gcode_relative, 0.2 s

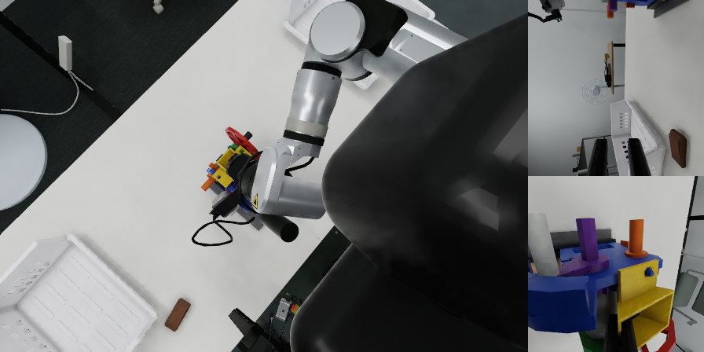R 310 6 196, 51 1 -86, 86 1 51, 2. L 100 263 183, 98 0 -17, -17 0 -98, 20. Camera 170 86 932, 13 -14 -98, -75 -66 0

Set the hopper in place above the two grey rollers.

T1 G91 G1 X0.0 Y-0.2 Z-1.0 A0.0 B0.0 C0.0 S0.0
T2 G91 G1 X0.0 Y0.0 Z0.0 A0.0 B0.0 C0.0 S19.8
